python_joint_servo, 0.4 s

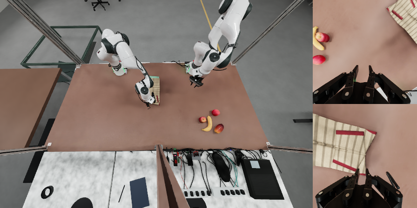R joints 54 38 -17 -102 15 136 -73, 498 -114 31, -2 -1 -100, 97 24 -2, 26. L joints -40 -25 17 -147 9 123 15, 374 384 243, 0 0 -100, -70 -72 0, 39. Camera 877 -12 1040, -35 1 -94, 1 100 0
right.servo_j([0.943, 0.657, -0.292, -1.784, 0.259, 2.380, -1.279])
right.gripper.move(0.026)
left.servo_j([-0.696, -0.445, 0.303, -2.573, 0.164, 2.141, 0.269])
left.gripper.move(0.039)

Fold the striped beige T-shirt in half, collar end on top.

right.servo_j([0.942, 0.696, -0.288, -1.778, 0.271, 2.426, -1.272])
left.gripper.move(0.038)
